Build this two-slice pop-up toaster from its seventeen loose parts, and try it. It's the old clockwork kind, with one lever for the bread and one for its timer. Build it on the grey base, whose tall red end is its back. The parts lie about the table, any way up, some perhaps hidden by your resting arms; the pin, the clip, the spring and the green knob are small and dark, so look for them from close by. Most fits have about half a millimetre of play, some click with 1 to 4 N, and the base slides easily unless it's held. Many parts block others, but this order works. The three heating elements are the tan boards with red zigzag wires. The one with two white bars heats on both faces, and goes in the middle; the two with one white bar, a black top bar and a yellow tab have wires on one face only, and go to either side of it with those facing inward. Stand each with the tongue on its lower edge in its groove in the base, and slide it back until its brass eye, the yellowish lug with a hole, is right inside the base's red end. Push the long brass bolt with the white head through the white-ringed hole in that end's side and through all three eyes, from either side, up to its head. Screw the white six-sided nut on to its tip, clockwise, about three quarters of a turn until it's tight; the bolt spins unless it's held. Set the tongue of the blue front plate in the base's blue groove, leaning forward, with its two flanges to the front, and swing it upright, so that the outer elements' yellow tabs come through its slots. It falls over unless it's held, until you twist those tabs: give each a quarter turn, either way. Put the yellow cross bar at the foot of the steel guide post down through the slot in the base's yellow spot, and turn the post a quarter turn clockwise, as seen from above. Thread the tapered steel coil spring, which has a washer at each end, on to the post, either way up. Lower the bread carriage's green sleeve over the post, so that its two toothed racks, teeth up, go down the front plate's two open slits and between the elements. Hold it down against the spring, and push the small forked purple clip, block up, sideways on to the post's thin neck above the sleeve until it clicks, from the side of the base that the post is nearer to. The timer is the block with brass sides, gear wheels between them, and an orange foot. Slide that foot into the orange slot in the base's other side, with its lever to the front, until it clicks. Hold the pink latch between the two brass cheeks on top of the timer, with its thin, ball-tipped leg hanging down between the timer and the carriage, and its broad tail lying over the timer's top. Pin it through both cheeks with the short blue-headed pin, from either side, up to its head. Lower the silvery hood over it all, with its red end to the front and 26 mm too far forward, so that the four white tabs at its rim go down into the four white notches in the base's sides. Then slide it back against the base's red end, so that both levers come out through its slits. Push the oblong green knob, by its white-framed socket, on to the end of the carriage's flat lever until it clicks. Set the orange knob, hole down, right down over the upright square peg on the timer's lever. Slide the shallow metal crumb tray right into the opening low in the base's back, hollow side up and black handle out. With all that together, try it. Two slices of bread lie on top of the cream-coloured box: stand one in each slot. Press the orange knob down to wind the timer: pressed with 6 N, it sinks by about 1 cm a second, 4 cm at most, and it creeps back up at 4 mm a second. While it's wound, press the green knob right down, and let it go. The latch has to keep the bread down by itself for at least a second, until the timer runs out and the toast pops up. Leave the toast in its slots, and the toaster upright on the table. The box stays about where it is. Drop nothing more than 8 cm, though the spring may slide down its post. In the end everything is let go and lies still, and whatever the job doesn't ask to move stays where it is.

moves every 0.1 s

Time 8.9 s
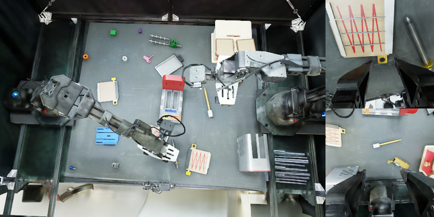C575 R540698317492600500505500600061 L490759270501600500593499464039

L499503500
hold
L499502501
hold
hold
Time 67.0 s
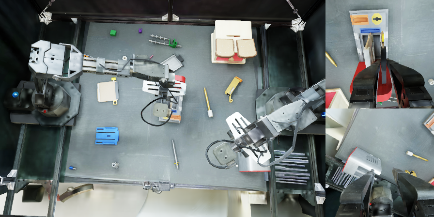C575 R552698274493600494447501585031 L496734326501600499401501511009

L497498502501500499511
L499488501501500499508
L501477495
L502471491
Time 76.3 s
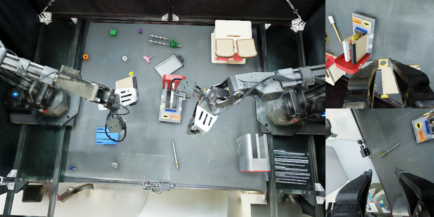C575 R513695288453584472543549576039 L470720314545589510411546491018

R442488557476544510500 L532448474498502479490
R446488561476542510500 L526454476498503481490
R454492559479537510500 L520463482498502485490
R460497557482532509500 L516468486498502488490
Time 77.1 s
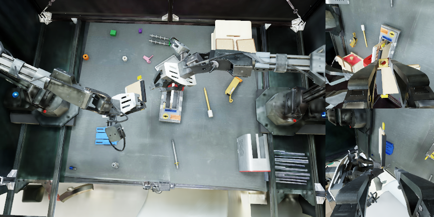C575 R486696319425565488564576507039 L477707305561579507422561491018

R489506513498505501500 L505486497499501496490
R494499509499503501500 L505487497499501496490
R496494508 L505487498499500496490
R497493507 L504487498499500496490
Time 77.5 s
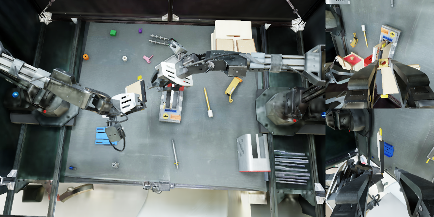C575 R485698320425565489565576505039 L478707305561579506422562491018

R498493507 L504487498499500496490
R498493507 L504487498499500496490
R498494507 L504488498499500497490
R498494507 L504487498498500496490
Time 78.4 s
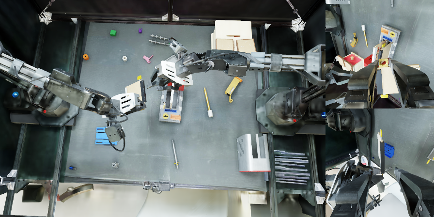C575 R485698321425565489565576504039 L477707305561579506422562491018

R499495504 L505487499499501496490
R499496503 L505488499499501496490
R499497502 L505488499499500497490
R500498501 L504488499499500497490
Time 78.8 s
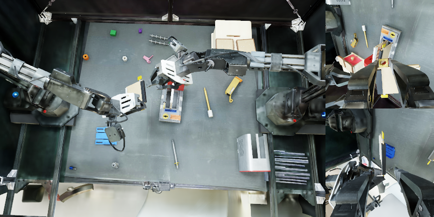C575 R484697322424564490564576504039 L478707305562579506422562491018

R500498501 L504488499499501497490
R500498501 L505488499499501496490
L505488500499500496490
L505488500500500496490
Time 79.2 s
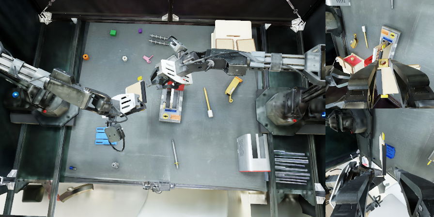C575 R484697322424564490564577504039 L478707304562579505422562491018

L505488500500500497490
L504488500499500497490
L504488499499500496490
L505488499499500496490
L504489499499500497490
L504488500499500497490
L504488499499500497490
L505488500499500496490
R500503501501499502500 L505488500499500496490
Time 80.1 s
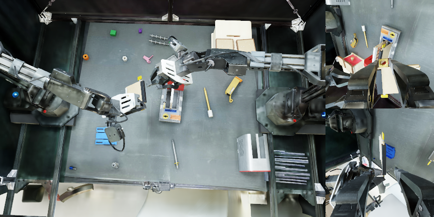C575 R484697322424564490564577504039 L478707305562579506422562492018

R501507503501499504500 L505488499499500496490
R499511503 L504489499499500497490
R497511501 L504488500499500497490
R496512499 L504488500499500497490
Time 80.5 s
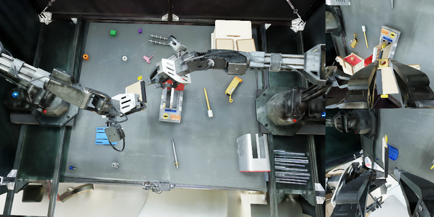C575 R483697323421560490560580505039 L478707305561579506422562491018

R495515498 L505488499499500496490
R494514497 L505488499499500496490
R493513496 L505488499499500496490
R494510496 L504488500499500497490
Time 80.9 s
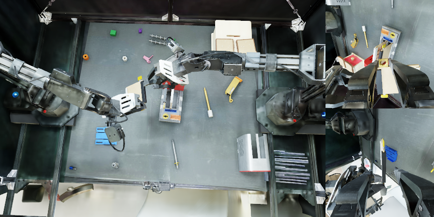C575 R481700324421561491561579504039 L478707305562579506422562491018

R494508495 L504488500499500497490
R493509495 L504488500499500496490
R494508494 L505488500500500496490
R497506494 L504489499500500497490
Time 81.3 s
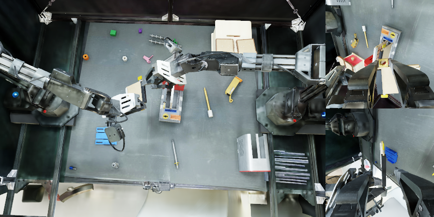C575 R480702324421561491561579504039 L478707305562578506422562492018

R498504493 L504488499499500497490
R499504493 L504488500499500497490
R499504493 L505488499499500496490
R499504493 L505488499499500496490
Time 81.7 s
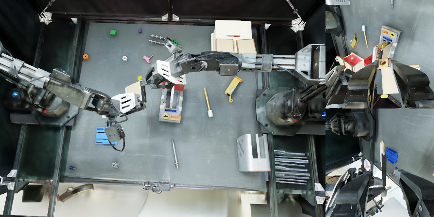C575 R479702324421561491561579504039 L478707305562579506422562491018

R499504494 L505488499499500496490
R499504494 L505488499499500496490
R499504494 L504489500499500497490
R499504494 L504489500499500497490
R499505493 L504489499499500497490
R499505494 L504488499499500496490
R499505494 L504489499499500497490
R500504494 L504489500499500497490
R500503495 L504488500499500497490
R500503496 L505489500499500497490
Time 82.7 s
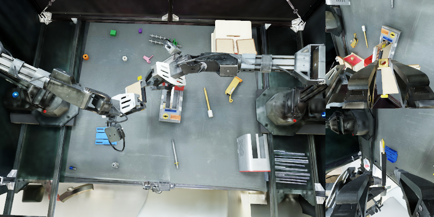C575 R479702323421561490561579504039 L478707305561579506422562491018

R500503498 L505488500499500496490
R500503498 L505488499500500496490
R500503498 L505488499500500496490
R500502498 L504488499499500497490
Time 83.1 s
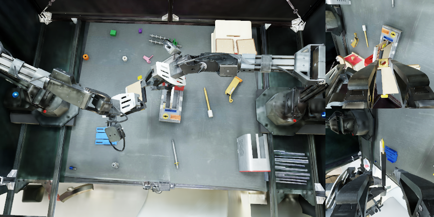C575 R479702323421561490561579504039 L478707305562578506422562491018

R500502498 L504489499499500497490
R500502498 L504489499499500497490
R500502498 L505489499499501497490
R500501498 L505489499499501497490
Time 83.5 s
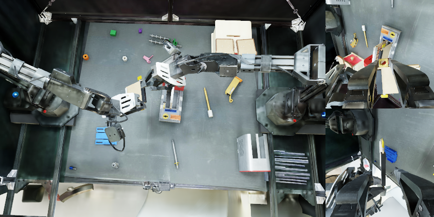C575 R479703323422561490561579505039 L478707305561579506422562491018

L505488499499500496490
L505488499499500496490
L505488500500500496490
L504489500500500497490
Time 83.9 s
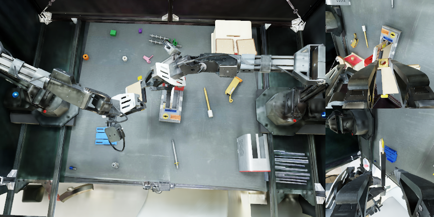C575 R479703323422561490561579505039 L478707305562578506422562491018

L504489499499500497490
L504489499499500497490
L505489499499500497490
R499501499 L505489499499500497490
R498502499 L505488500499500496490
R496503499 L505488500499500496490
R493503499 L505489499499500497490
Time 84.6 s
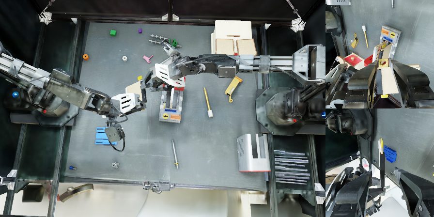C575 R479704322422562490562579505039 L478707305562578506422562491018

R495503499 L504489499499500497490
R495502500 L504488499499500497490
R494503500 L505489499499500497490
R495502500 L505489500499500497490
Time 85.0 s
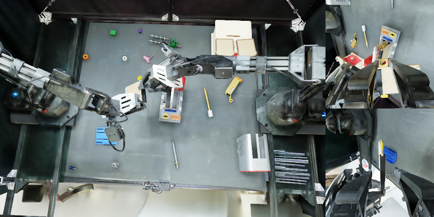C575 R477705322422562490562578505039 L478707305561579506422562491018

R496501500 L505488499499500496490
R496500500 L505488499500500496490
R497499501 L505488499499500496490
L504488500499500497490
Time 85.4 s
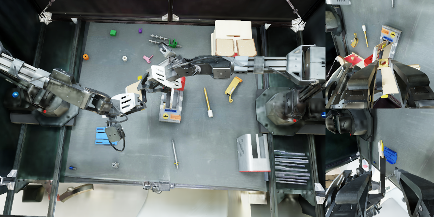C575 R476706322422562490562578505039 L478707305562578506422562491018

R499498500 L504489499499500497490
L504488499499500497490
R499498500 L505489500500500497490
L505488499499501496490
L505488499499501496490
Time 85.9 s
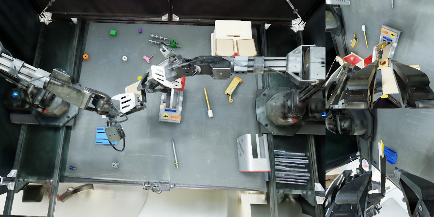C575 R476706322422562490562579505039 L478707305561579506422562491018

L505488499499501496490
L504489500500500497490
L504489499500500497490
L504489500499500497490
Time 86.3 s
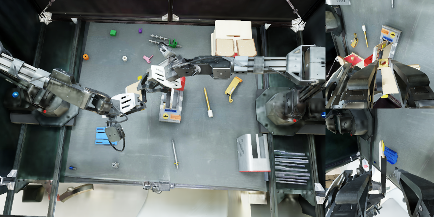C575 R476706322422562490561579505039 L478707305562578506422562491018

L505489499499500497490
L505489499499500497490
L505489499499500496490
R500499501500500500461 L505488499499500496490
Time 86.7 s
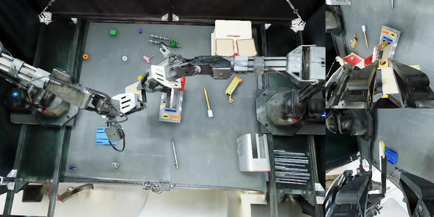C575 R475706322422562490561579505039 L478707305562579506422562491018

R500499501500500500461 L504489499499500497490
R500499500500500500475 L504489499499500497490
R501500499500500500492 L504489499499500497490
R501500500500500500492 L504489500499500497490
R501500499500500500492 L505489499499500497490
L505489500500500497490
L504489500500500497490
L504489499499500497490
L505489499499500497490
L504489500499500497490
L504489499499501497490
L505489499499501497490
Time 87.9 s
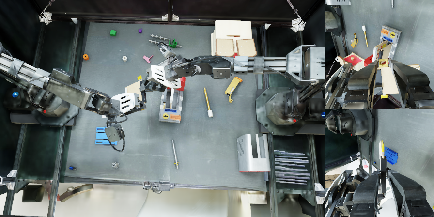C575 R475706322422561490561579506008 L478707305562579506422562491018

L505488499499500496490
L505489500500500496490
L505489499500500497490
L505489500500500497490
L505489500499500497490
L505490500499500497490
L507487501500500498490
L509485503500499499490
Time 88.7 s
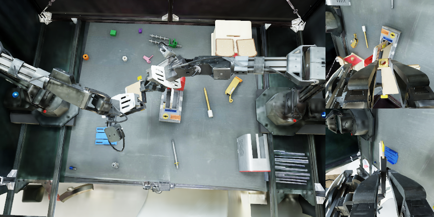C575 R475705322421561490561579506008 L478706304561579506422561491018

L509485502500499499515
R500502501 L508487502500500498515
R499503501 L508487503500500497512
R499502501 L506490502499500497500
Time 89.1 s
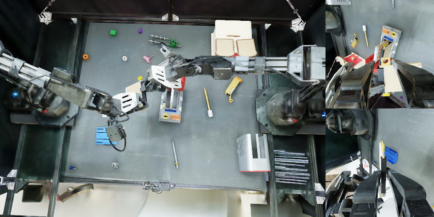C575 R476705322422561490561579505009 L478705305560579506421561491031

R499502501 L505491502
R499502501 L505491501
R499502501 L505491501
R499502501 L500484499499500497500
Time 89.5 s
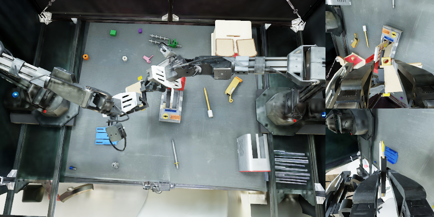C575 R476705322422561490561579505009 L479705305561579506421561491031

R499502501 L496477497499501496500
L493473496499501496500
L493472495499501496500
L494474496499501496500
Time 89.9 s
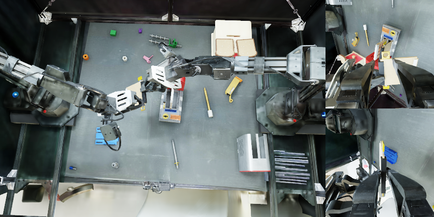C575 R476706322422562490561579505009 L475700305561579506421561491031

L493475497499501496500
R511498495506493499492 L492490504496493499500
R522498490513486498492 L490506510493486503500
R538497484521475497492 L490509518489476507500
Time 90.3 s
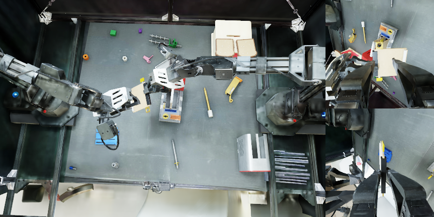C575 R480707320425565488562576521009 L471700306558581507421558479031

R548496481526469496492 L489505523485470509500
R552498481529464496492 L488500525483464511500
R553501480530461495492 L489494524482461510500
R549504483529460495492 L487493520482459511500
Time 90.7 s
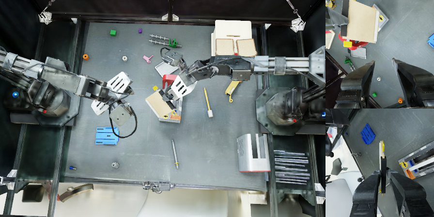C575 R495707314435574482548559565009 L466703313542590512430541442031

R546505485528459495492 L486491518482459511500
R541506489527458495492 L486490514483462511500
R537506491526457494492 L487489511485465510500
R531506495525457494492 L489488508487469509500
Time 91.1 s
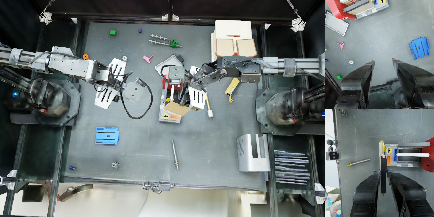C575 R509710311452585479506527596009 L460702318522597508462516409031

R526504497524457494492 L490488506489472508500
R519500499522456494492 L492488504491477507500
R515500501521455494492 L494489504493481506500
R508501503519455492492 L499491503496489503500
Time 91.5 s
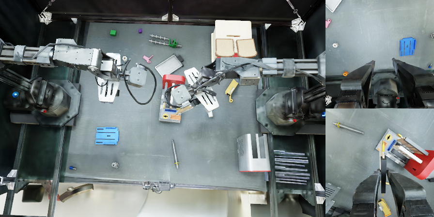C575 R518711311473595484446499584009 L455700319508600501492502400031

R503501504518455491492 L502493502498495500500
R492502505516455490492 L503494502
R483503505515456490492 L504493502
R477515507512461490492 L504493503
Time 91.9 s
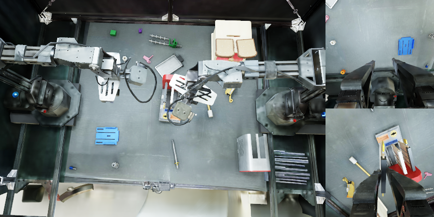C575 R516712313489599492411494546008 L455699319507600500494500400031

R476527509510466490492 L504494503
R483533509506478493492 L504494503
R490535509503487495492 L504494503
R495528506501494498492 L504494503
